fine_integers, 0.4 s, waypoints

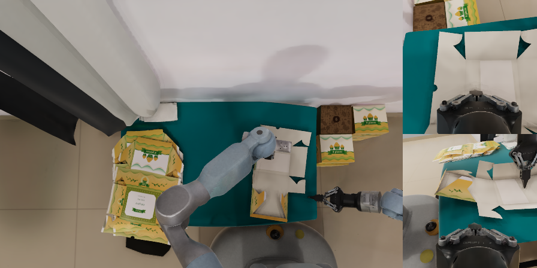R 283 -121 32, 5 79 -60, 98 -15 -10, 0. L 473 10 11, 2 -32 -95, -99 15 -7, 0. Camera 339 294 1400, 14 0 -99, 0 -100 0
28336,-12068,3165,-18187,-14872,-7977,0,47323,1019,1120,18906,-22268,3897,0

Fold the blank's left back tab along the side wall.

31364,-9766,1347,-18286,-14935,-8083,0,47139,925,718,18863,-22319,3881,0
